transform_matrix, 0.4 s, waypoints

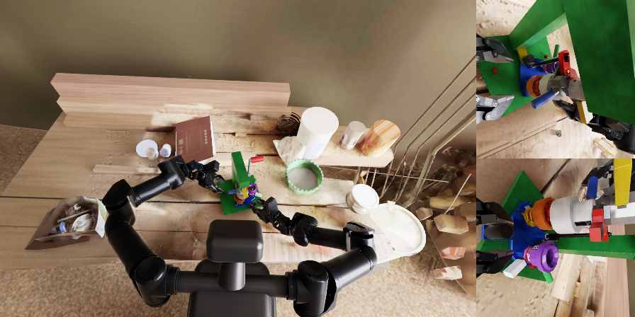R 432 -101 51, 66 61 -44, 67 -74 0, 37. L 484 78 141, -4 -70 -71, -100 7 0, 49. Camera -110 -7 1276, 56 0 -83, 4 -100 2
right matrix: 0.328 0.674 0.662 0.432 0.295 -0.739 0.606 -0.101 0.897 -0.004 -0.441 0.051; gripper: 0.037
left matrix: -0.051 -0.998 -0.044 0.484 -0.708 0.067 -0.703 0.078 0.704 -0.005 -0.710 0.141; gripper: 0.049

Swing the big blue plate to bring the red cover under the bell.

right matrix: 0.316 0.692 0.649 0.446 0.304 -0.722 0.622 -0.115 0.899 0.000 -0.438 0.055; gripper: 0.036
left matrix: -0.043 -0.998 -0.048 0.483 -0.704 0.064 -0.708 0.079 0.709 0.003 -0.705 0.141
